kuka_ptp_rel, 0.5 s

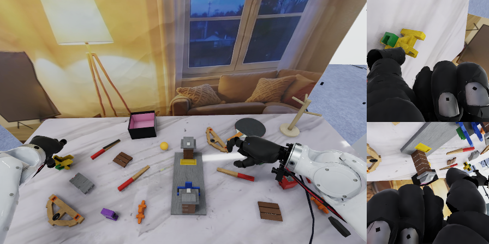R joints -83 -43 72 -92 -22 -34 18, 459 -170 172, -8 67 -73, -98 -19 -7, 34, tips -60 -108 191, -48 -153 203, -50 -116 104, -25 -109 113, -14 -106 107. L joints 83 -66 -105 -84 114 -28 -23, 517 511 108, 16 32 -93, 94 24 24, 38, tips -26 115 210, -12 152 212, -23 116 122, -2 109 119, 11 106 112. Camera 164 -9 619, 72 1 -69, 0 -100 -2

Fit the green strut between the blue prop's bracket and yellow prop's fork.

R: GRIP(36.5)
L: PTP_REL {A1 -0.96, A2 0.51, A3 1.08, A4 4.76, A5 1.11, A6 2.19, A7 3.49}
L: GRIP(41.0)
